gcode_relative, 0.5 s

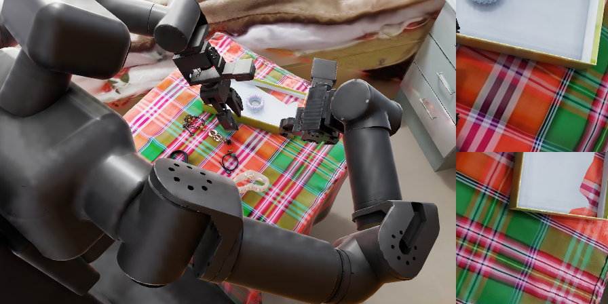R 464 -203 141, 34 16 -93, 43 -90 0, 63. L 445 -2 60, 19 -38 -90, -89 -45 0, 33. Camera -86 -389 990, 40 32 -86, 62 -79 0

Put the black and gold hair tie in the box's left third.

T1 G91 G1 X0.0 Y0.0 Z0.0 A0.0 B0.0 C0.0 S62.6
T2 G91 G1 X-22.5 Y-2.8 Z-5.1 A0.2 B0.0 C-8.1 S33.3
